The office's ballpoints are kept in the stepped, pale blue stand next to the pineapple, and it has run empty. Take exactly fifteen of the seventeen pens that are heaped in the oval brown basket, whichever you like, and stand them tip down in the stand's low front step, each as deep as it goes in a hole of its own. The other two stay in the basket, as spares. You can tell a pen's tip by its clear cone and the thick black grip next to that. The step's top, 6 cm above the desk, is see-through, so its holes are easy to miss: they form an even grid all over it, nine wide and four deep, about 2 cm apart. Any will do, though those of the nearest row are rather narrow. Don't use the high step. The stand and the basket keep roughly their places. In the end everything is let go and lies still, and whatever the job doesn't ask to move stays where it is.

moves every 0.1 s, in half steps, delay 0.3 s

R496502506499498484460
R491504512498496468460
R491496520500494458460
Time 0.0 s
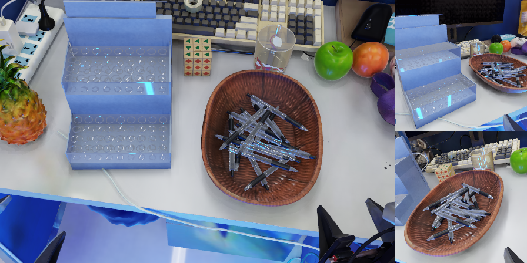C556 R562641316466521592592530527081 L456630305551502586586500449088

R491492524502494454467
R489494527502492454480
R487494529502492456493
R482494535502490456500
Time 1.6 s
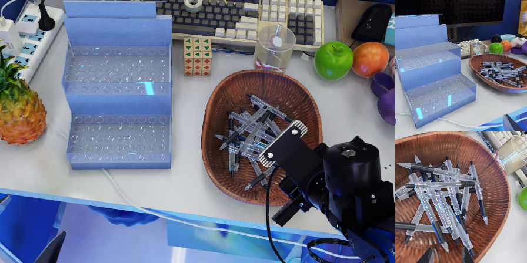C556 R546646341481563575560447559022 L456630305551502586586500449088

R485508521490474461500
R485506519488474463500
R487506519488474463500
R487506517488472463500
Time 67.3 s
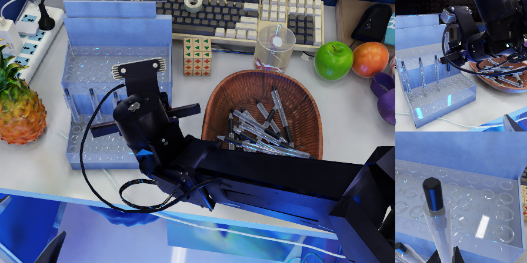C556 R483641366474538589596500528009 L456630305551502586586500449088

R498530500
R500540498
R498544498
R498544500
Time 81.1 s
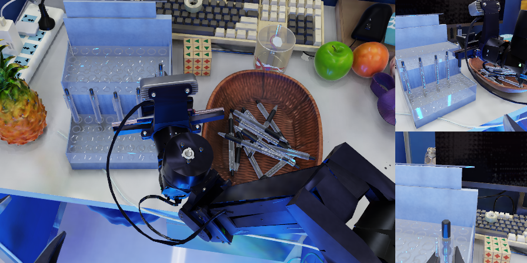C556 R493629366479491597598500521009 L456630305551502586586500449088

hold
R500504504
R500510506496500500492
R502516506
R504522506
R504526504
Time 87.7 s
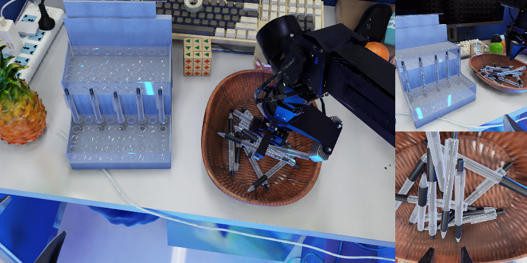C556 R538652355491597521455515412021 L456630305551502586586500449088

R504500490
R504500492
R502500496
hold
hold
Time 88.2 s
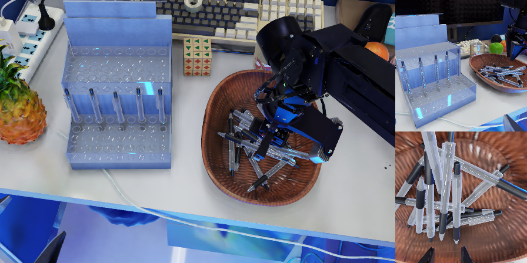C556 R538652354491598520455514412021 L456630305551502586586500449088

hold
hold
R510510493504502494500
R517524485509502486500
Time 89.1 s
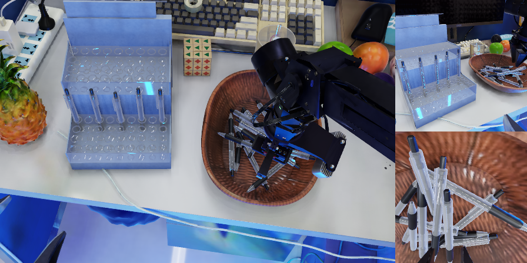C556 R542659350502597525457523413021 L456630305551502586586500449088

R503532514
R503524510
R504520508
R502514508
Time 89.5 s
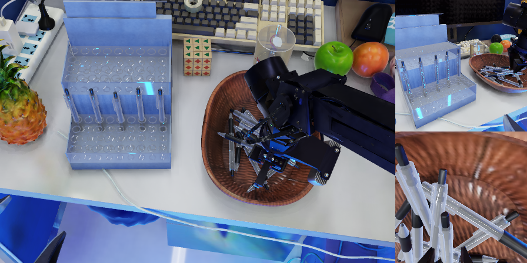C556 R542665352504596528457527414021 L456630305551502586586500449088

R502510506
R502506504
R502504502
R502504502500500500479
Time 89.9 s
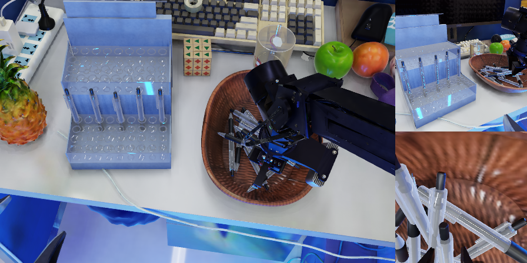C556 R542667353504596528457527414021 L456630305551502586586500449088

R502504502500500500479
R502504502500500500491
R502504500500498500491
R502502500500498500491
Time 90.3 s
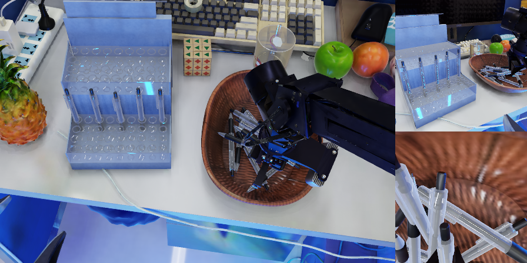C556 R542667353504596529456528414010 L456630305551502586586500449088

R500494498
R500486498
R500474496
R498462500
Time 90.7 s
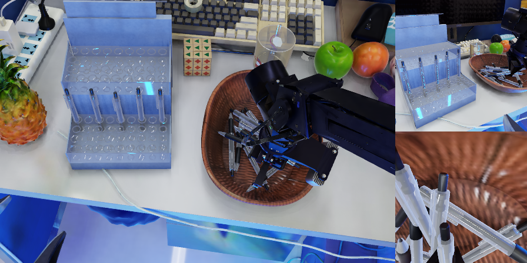C556 R542668353504596529457528414010 L456630305551502586586500449088

R498448502504496500492
R498442502504492500492
R498438502508480500492
R498436502512470499492
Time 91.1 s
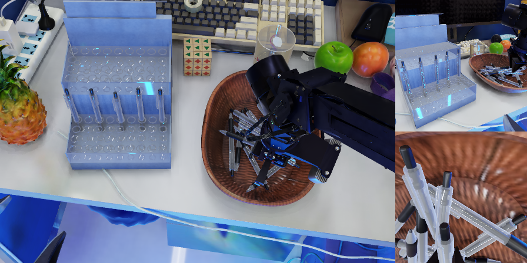C556 R543661353505596529458528414009 L456630305551502586586500449088

R496434502514466499492
R496436502514464497492
R496460502508476498492
R496480502504488500492
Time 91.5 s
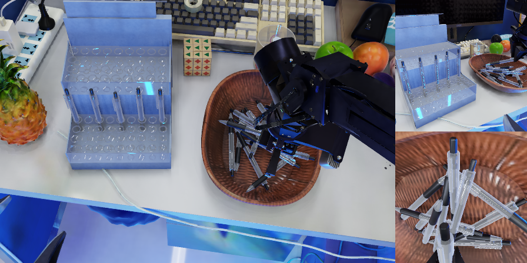C556 R543652353501594535471534410009 L456630305551502586586500449088

R494492500
R494492500
R496492502
R496492502
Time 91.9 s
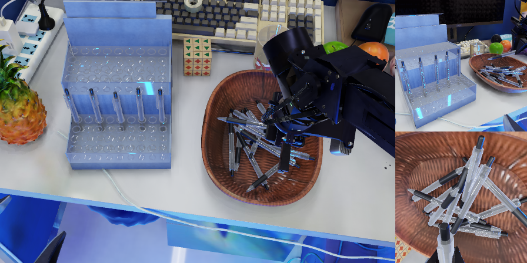C556 R543648353499593537481537409009 L456630305551502586586500449088

R496492502
R498494502
R498496500
hold
hold
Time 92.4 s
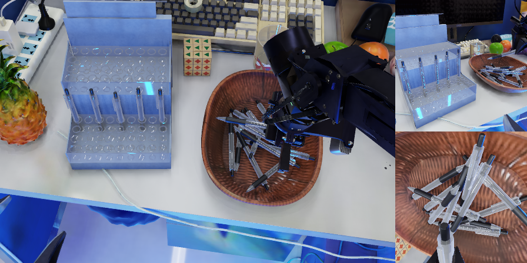C556 R542647353498593538481537409009 L456630305551502586586500449088

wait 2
R486498501508486498492
R474496503514472495492
R462492504518462493492
R456492506520460491492
R446488507521462489492
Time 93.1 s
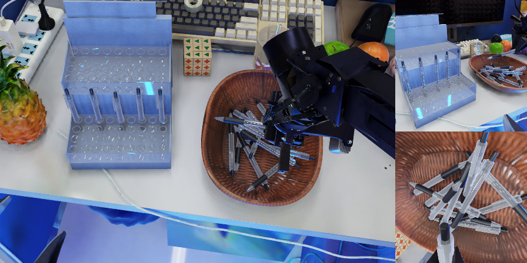C556 R540646353495591541489541409009 L456630305551502586586500449088

R436486507523462487492
R432484507525464485492
R430486506525466485492
R458494508515480489492
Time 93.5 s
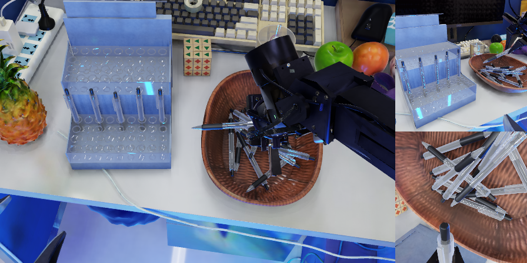C556 R529644354488586550514551415009 L456630305551502586586500449088

R458494508515480489492
R445488509521476487492
R454490506517480489492
R454488508519480489492
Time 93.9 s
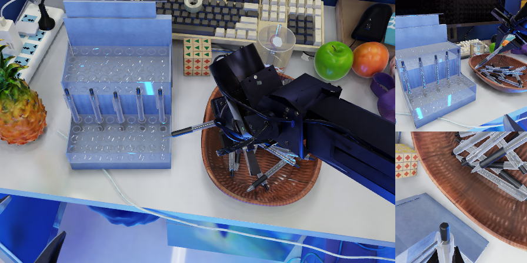C556 R518642354484581557532559426009 L456630305551502586586500449088

R443486509523478485492
R454490508519482489492
R454488508519482489492
R443486509523478485492
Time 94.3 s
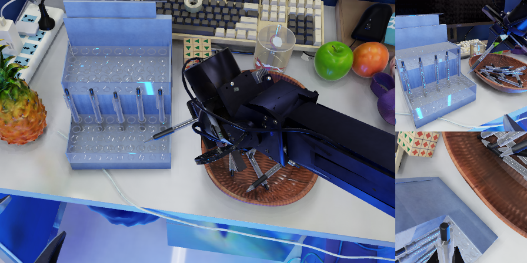C556 R507639354479575562548563439009 L456630305551502586586500449088

R456490508519484487492
R452488506519482487492
R443484511525480483492
R454488508521484487492
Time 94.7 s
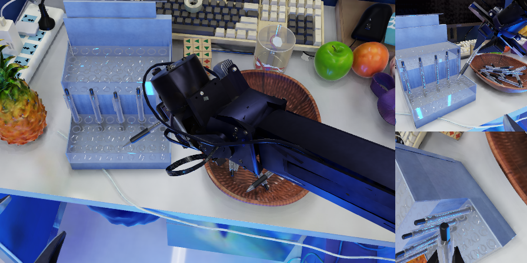C556 R496637354475570567561565455009 L456630305551502586586500449088

R454488506521484487492
R445484511527480483492
R431482509531476480492
R434484507531476478492
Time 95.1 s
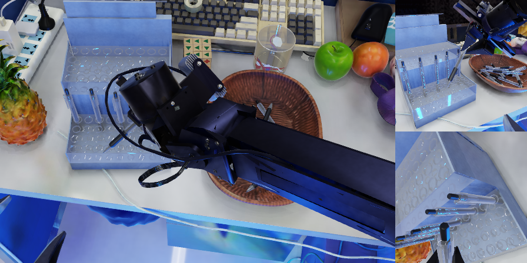C556 R488635354472564571570564469009 L456630305551502586586500449088

R445484509533478478492
R451486512533478478492
R453486512535480478492
R455486512535480478492
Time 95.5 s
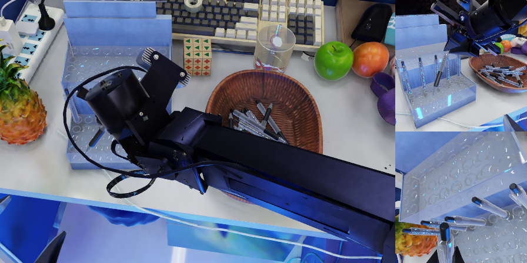C556 R476633354467555577582558494009 L456630305551502586586500449088

R459486510535480476492
R463486510535482476492
R467486510537484476492
R469488510537484478492
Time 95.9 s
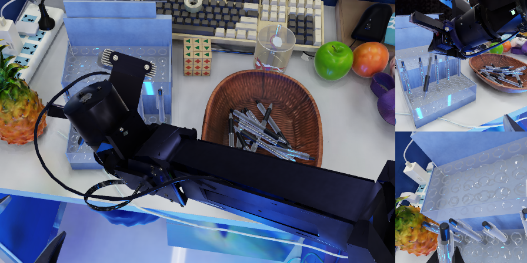C556 R467632356462545581588544517009 L456630305551502586586500449088

R474490509537486476492
R476496509535486476492
R478496507535488476492
R480496509537488476492
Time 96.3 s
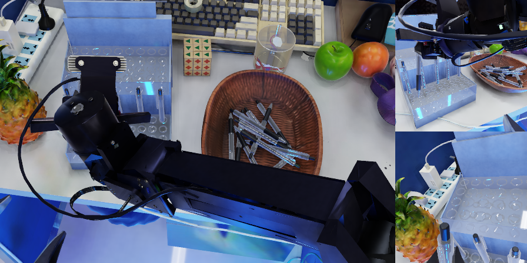C556 R461630357458533585590524535009 L456630305551502586586500449088

R482498507527494483492
R484498507514498491492
R484496507508500496492
R486496509
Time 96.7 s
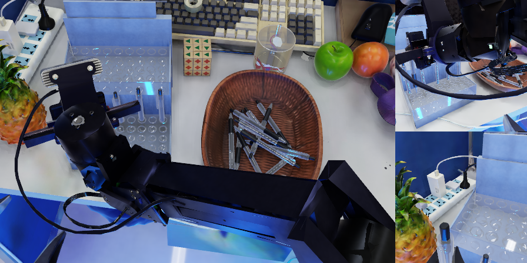C556 R457630358455522587589502545009 L456630305551502586586500449088

R488502509
R492502508
R498502504
hold
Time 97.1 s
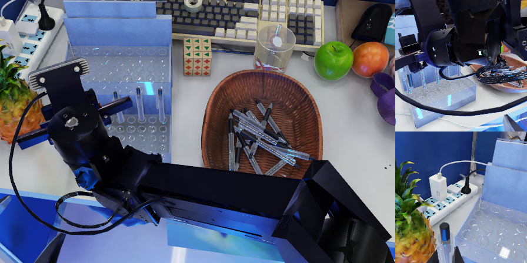C556 R454630359455521587589499546009 L456630305551502586586500449088

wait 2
R500504504
R500508504498500502492
R502512504
R502514502
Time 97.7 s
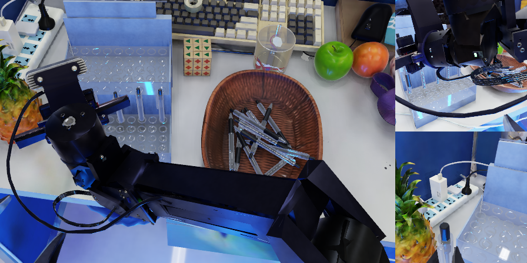C556 R454631360456520587589499546009 L456630305551502586586500449088

R500524502
R498530502
R498536502
R500540502
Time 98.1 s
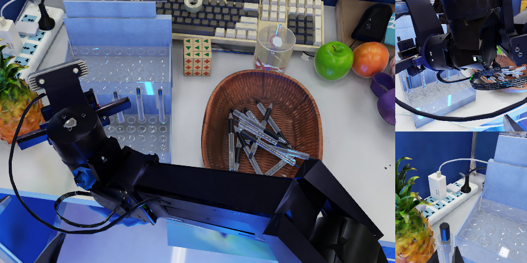C556 R454633360456521587589499546009 L456630305551502586586500449088

R500542502
R498542502
R498534502
R500528502
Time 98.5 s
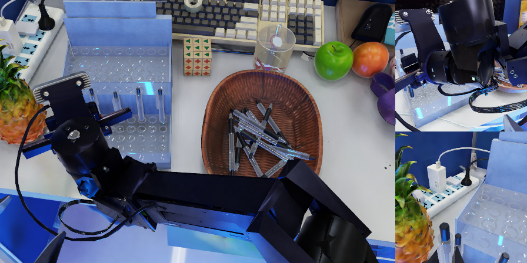C556 R454641360456521587589498545009 L456630305551502586586500449088

R500516502
R500508502
R500502502500500502514
R500502502500500502513
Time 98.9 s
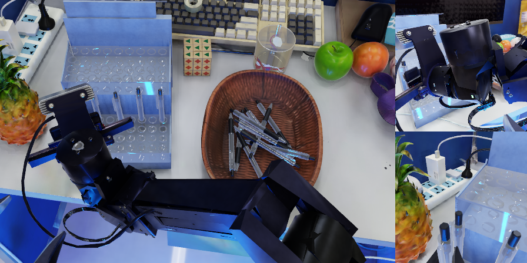C556 R454646360456521587589498546009 L456630305551502586586500449088

R500502500500500502509
R500502500
hold
hold
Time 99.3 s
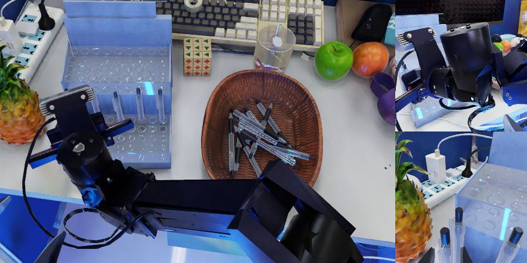C556 R454646360456521587589499545021 L456630305551502586586500449088

R506496492
R511486487
R519474483489502511500
R523466481479506523500
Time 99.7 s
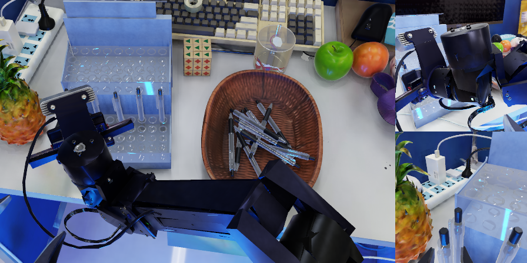C556 R454648360456521587589499545021 L456630305551502586586500449088

R533474482471508529500
R541486484467508528500
R553492491467510528500
R562494493467512528500
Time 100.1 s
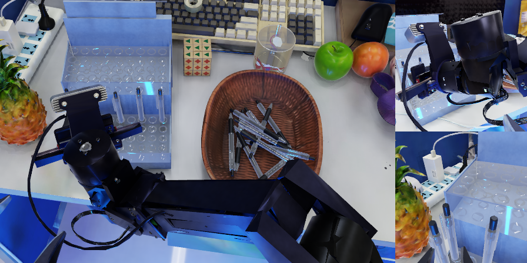C556 R459644357456526586590513542021 L456630305551502586586500449088

R566498493467514528500
R568500495467514528500
R570504498467516528500
R570506500467516528500
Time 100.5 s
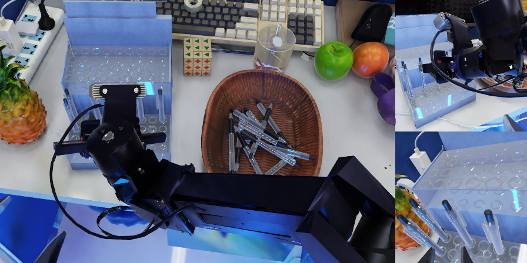C556 R472643355457538582588540528021 L456630305551502586586500449088

R568508499469516526500
R568510499469518526500
R568512499467520526500
R568512499467520524500
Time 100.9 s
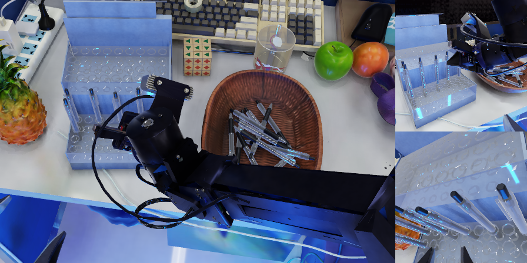C556 R484644356458546579582557510021 L456630305551502586586500449088

R568512501467520524500
R568514501469520524500
R568514499469522522500
R566514499469522522500
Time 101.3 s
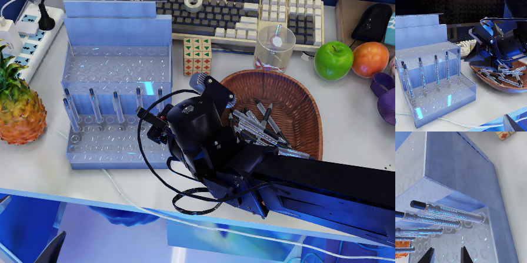C556 R500647357461556573569570484021 L456630305551502586586500449088

R562512499469524520500
R560512499469524520500
R554512497469524520500
R550512497469526520500
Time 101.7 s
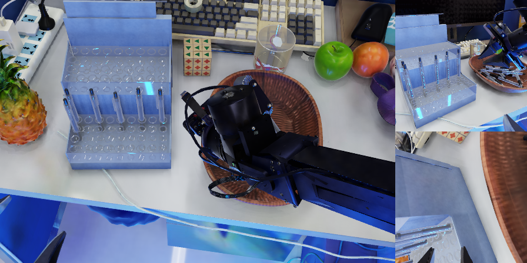C556 R511649357463563569556574463021 L456630305551502586586500449088

R544512496469526518500
R542506498469528518500
R538502498471528519500
R536504496471530517500
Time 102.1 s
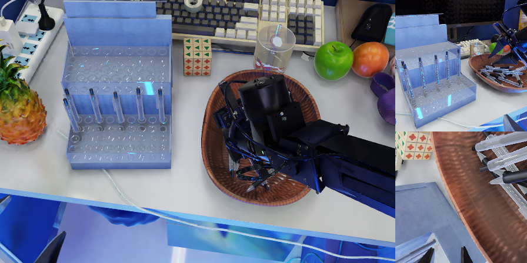C556 R521651357466571562538571440021 L456630305551502586586500449088

R532504496471530515500
R530504496469530514500
R530508494469532514500
R528510491469532512500
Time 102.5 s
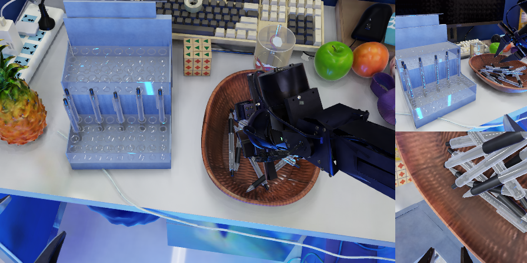C556 R528652358468577555517562423021 L456630305551502586586500449088

R524510493469534512500
R522508493471534513500
R522508491471534511500
R520506491470534508500
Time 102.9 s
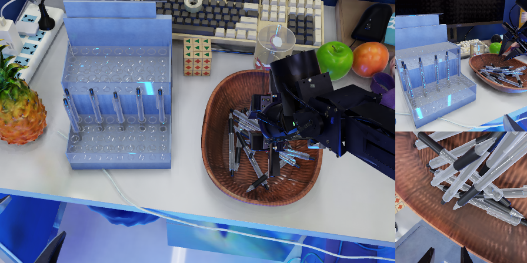C556 R533652358472583548494548413021 L456630305551502586586500449088

R520506491470536508500
R519508489472536509500
R519508489472538507500
R516506491472538507500
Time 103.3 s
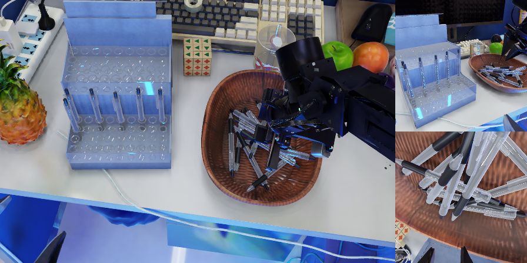C556 R536652358476588540471533410021 L456630305551502586586500449088

R519506489478530503500
R519506489484520501500
R512504491490510499500
R506502492494504500500
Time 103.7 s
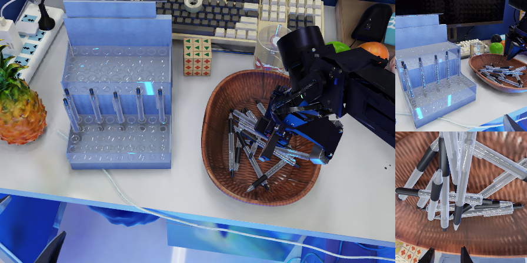C556 R539653358479592532450518415021 L456630305551502586586500449088

R502502492
R502502492
R502502492
R502502492
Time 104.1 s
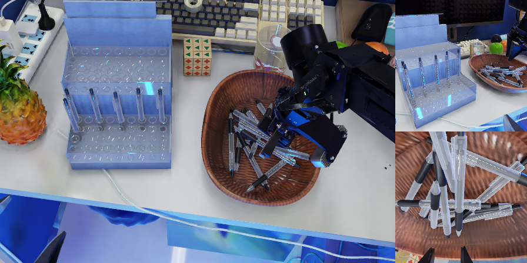C556 R540653358480593530446516417021 L456630305551502586586500449088

R502502494
hold
hold
hold
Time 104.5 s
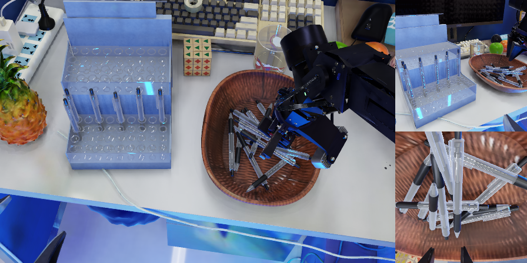C556 R540653357481594529446515417021 L456630305551502586586500449088

hold
R504512494
R510526491
R508542492
R502548502
R496544510
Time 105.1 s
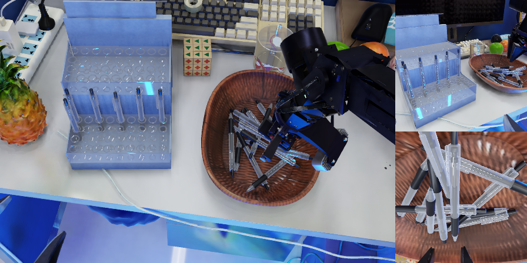C556 R541657355481594527446513417021 L456630305551502586586500449088

R493542514
R491530512
R494526510
R494520506
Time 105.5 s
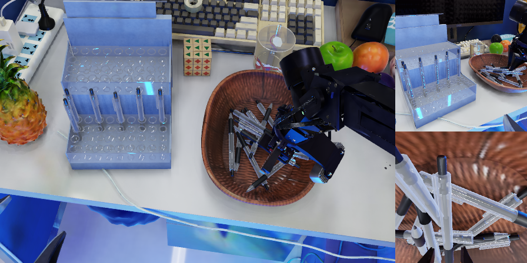C556 R541665356481594528446514417021 L456630305551502586586500449088

R494518504
R494512502
R496508502
R498504500
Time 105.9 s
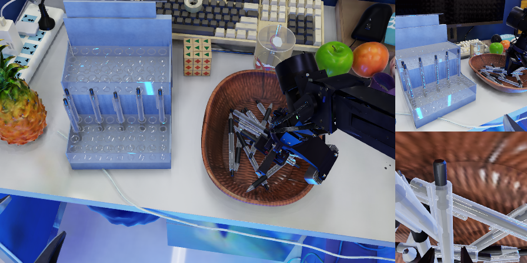C556 R541668358481594529446514417021 L456630305551502586586500449088

R498502498
R498502498500500500479
R498502498500500500479
R498500500500498500492
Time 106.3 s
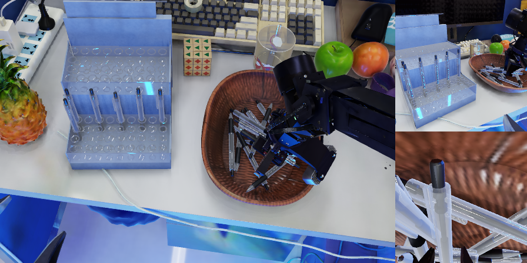C556 R540669358481594529446514417021 L456630305551502586586500449088

R500500500500498500492
R500500498500500500492
R500492498
R500484500
R500472498
R500460502
R500448502504496500492
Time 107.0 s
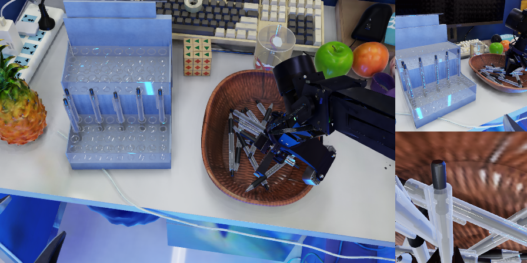C556 R540668357481594528446514417009 L456630305551502586586500449088

R500442500504492500492
R500436500510482499492
R500436500516474495492
R502434500520470493492
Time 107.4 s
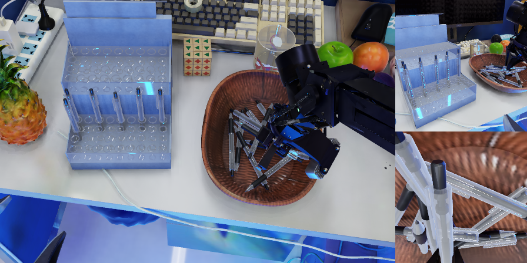C556 R540661358480594529448515416009 L456630305551502586586500449088

R502434502520468493492
R502456502512478497492
R502480502506490498492
R502494500
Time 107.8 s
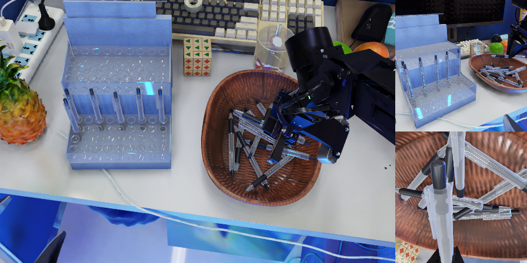C556 R540649358477591535464526410009 L456630305551502586586500449088

R502496502
R502496502
R502494502
R502494502
